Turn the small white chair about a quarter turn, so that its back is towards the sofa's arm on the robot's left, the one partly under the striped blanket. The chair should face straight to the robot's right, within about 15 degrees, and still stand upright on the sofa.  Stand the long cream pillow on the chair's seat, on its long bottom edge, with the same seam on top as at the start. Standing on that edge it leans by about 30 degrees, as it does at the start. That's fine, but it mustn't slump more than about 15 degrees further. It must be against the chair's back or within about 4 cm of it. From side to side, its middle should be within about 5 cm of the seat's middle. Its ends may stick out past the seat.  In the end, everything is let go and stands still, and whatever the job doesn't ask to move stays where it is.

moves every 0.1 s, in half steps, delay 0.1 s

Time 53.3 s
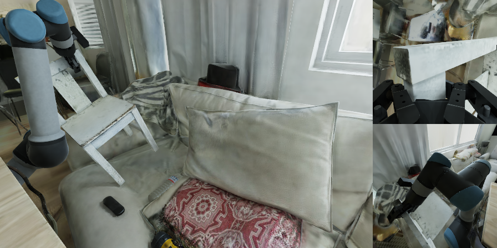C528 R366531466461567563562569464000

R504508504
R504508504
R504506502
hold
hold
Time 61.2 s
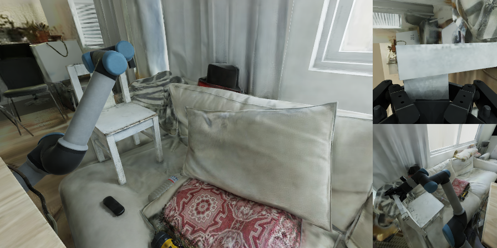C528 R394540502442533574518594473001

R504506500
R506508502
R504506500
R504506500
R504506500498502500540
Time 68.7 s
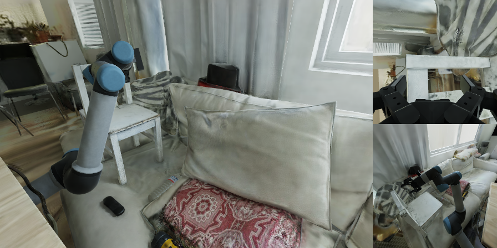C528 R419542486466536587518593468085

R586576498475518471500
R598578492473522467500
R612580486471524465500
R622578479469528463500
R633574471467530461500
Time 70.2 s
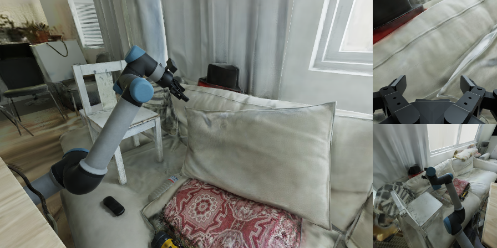C528 R500571453569569522515516402085

R562482425481532474500
R549484435482528478500
R539490443484524482500
R529492455486520486500
R521496466490516490500
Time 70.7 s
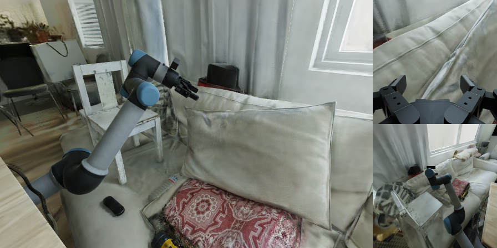C528 R510566438582557498496503400085

R512502480494510494500
R504502494
R502506502
R502508504
R500504502
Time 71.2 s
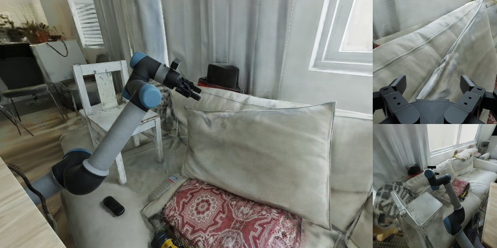C528 R512565435584553492490500400085

R500504502
R502504502
R502504502
R500504502
hold
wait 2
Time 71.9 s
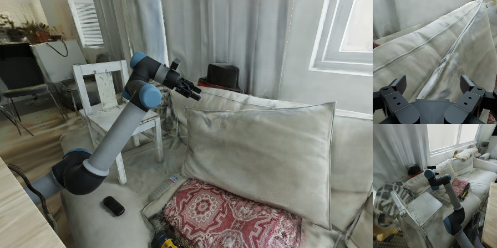C528 R512566435584553492490500400085

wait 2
R510510498
R518518496500500502500
R524524497
R524524495500502502500
R524520493
R522518492500504502500
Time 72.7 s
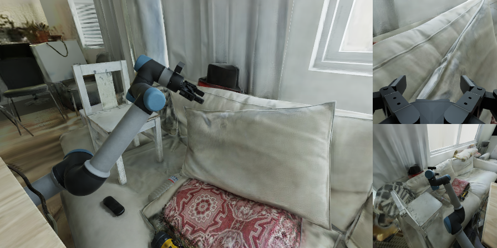C528 R516570435584554491490500401085

R518520492
R516522490500504502500
R516524488502504502500
R516526488502506504500
R512520490
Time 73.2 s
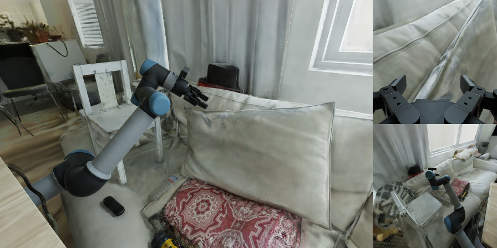C528 R520575434582555489487500401085

R510522490500506504500
R508524488500506504500
R508530486500508506500
R506520488502506504500
R504520488502506504500
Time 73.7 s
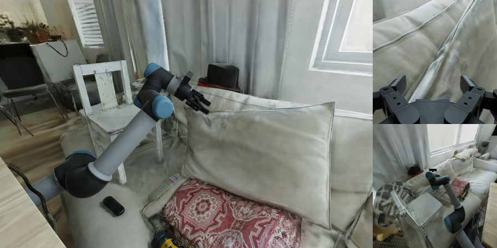C528 R522581432580558486483499401085

R500516488502506504500
R500520488500506504500
R500518490500506504500
R502514490
R500508488502506502483
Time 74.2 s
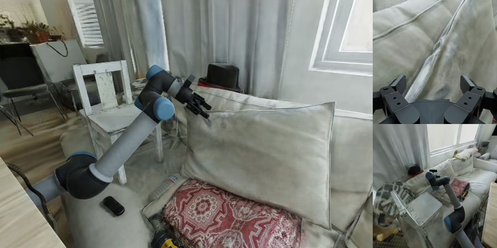C528 R521585430577561483479499402085

R500506486500508500483
R500504484500510500484
R500502484500510500500
R500504486500508502500
R500500486500508500500
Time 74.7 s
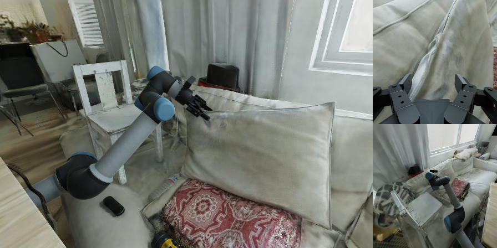C528 R521586428576561479473500404068

R500498488
R498496488500506500466
R498500488500504502466
R500500488500506500467
R500498490500504500481
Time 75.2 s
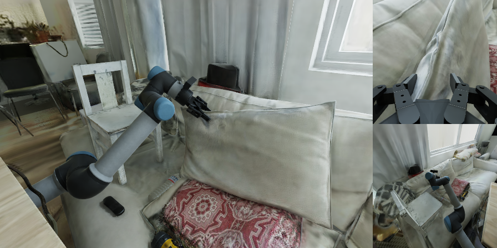C528 R521587426575561476470499405046

R500500490500504500495
R500498490500504500500
R500496490
R500498490500506500500
R500498490
